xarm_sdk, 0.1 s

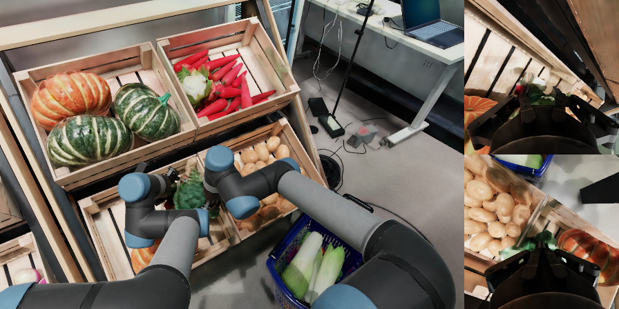R 467 253 636, 14 13 -98, -92 39 -8, 1. L 523 405 653, 62 -9 -78, 69 -42 59, 49. Camera -70 142 1459, 69 6 -73, 8 -100 0
right.set_servo_cartesian([467.3, 253.3, 636.1, -175.4, 10.1, -112.0])
right.set_gripper_position(11)
left.set_servo_cartesian([522.6, 404.7, 652.5, 142.8, -11.3, 67.3])
left.set_gripper_position(491)

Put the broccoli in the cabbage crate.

right.set_servo_cartesian([466.0, 265.3, 625.3, -176.6, 10.2, -112.3])
right.set_gripper_position(0)
left.set_servo_cartesian([523.6, 407.4, 636.3, 144.0, -10.3, 66.0])
left.set_gripper_position(490)
